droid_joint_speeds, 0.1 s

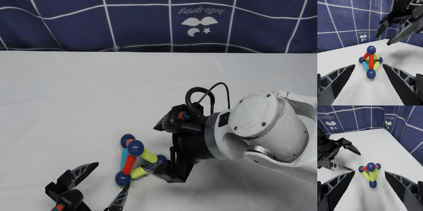R joints -12 -40 -13 -108 63 24 14, 387 14 130, 17 69 -71, 97 -24 -1, 79. L joints 72 -20 -11 -119 -43 -16 27, 341 106 79, 77 -53 -35, -57 -82 0, 73. Camera 104 6 815, 48 1 -88, 1 -100 0

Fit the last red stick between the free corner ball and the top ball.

[-0.03, 0.38, 0.33, -0.19, -0.14, 0.19, 0.31, 0.00, 0.04, 0.45, 0.00, -0.24, -0.14, -0.14, -0.12, 0.00]
